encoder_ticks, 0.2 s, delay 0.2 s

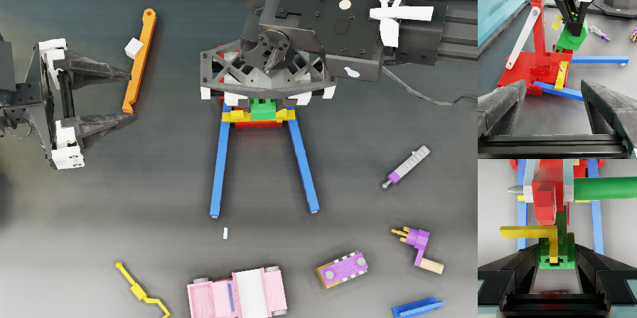R joints -10 17 -3 1 74 72, 111 -24 131, -2 4 -100, 5 -100 -4, 29. L joints 26 -9 76 14 -58 -5, 105 146 156, 23 -96 -17, -97 -24 2, 50. Camera -149 -10 780, 27 2 -96, 3 -100 -1
1939,2245,2015,2063,2894,2868,29,2342,1943,2913,2210,1386,1986,50

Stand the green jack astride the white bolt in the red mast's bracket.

1937,2249,2018,2064,2889,2866,0,2342,1943,2913,2210,1386,1986,51
